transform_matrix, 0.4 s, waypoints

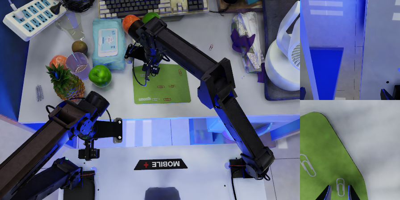R 382 5 14, -2 -2 -100, 94 -34 -1, 20. L 125 217 76, 0 1 -100, -100 3 0, 86. Camera -31 36 871, 32 -1 -95, -6 -100 -1
right matrix: 0.336 0.942 -0.019 0.382 0.942 -0.336 -0.017 0.005 -0.023 -0.012 -1.000 0.014; gripper: 0.020
left matrix: -0.029 -1.000 0.005 0.125 -1.000 0.029 0.013 0.217 -0.013 -0.004 -1.000 0.076; gripper: 0.086

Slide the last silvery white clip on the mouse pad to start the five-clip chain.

right matrix: 0.335 0.942 -0.011 0.383 0.942 -0.335 -0.012 0.006 -0.015 -0.007 -1.000 0.008; gripper: 0.012
left matrix: -0.023 -1.000 -0.004 0.125 -1.000 0.023 0.012 0.216 -0.012 0.004 -1.000 0.076; gripper: 0.087
